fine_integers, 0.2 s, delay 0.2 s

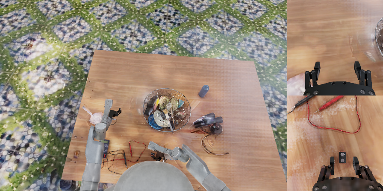R 322 -52 68, 16 51 -85, 96 -29 0, 38. L 571 246 188, 82 -10 -57, -12 -99 0, 69. Camera 66 37 1327, 48 1 -88, 7 -100 3
32172,-5159,6798,-22019,-16301,-6326,3786,57105,24556,18805,27252,-1703,14369,6940

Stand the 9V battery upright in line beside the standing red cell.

32326,-4091,3777,-22023,-16272,-6288,3906,57105,24556,18805,27252,-1703,14369,6940
